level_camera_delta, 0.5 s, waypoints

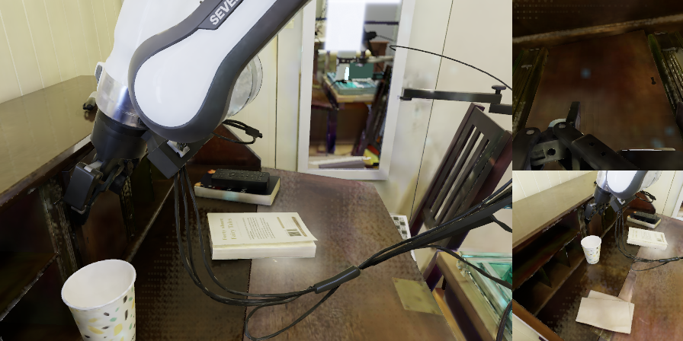R -240 276 487, -45 89 9, -20 0 -98, 88. Camera 428, 0 41 91, 100 0 0

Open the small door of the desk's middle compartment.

R506499506500501501500
